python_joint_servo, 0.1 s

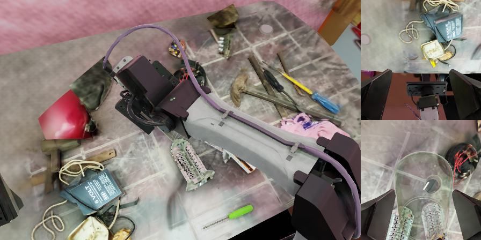R joints 28 109 88 -31 16 -9, 443 -52 139, 66 4 -75, 40 -86 31, 87. L joints 12 86 109 -88 6 9, 272 272 306, 45 -2 -89, 1 -100 2, 87. Camera 124 14 725, 39 -16 -91, -37 -93 0
right.servo_j([0.493, 1.896, 1.543, -0.541, 0.280, -0.149])
right.gripper.move(0.087)
left.servo_j([0.201, 1.494, 1.905, -1.531, 0.110, 0.165])
left.gripper.move(0.087)

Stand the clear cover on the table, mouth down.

right.servo_j([0.512, 1.990, 1.654, -0.629, 0.306, -0.117])
right.gripper.move(0.075)
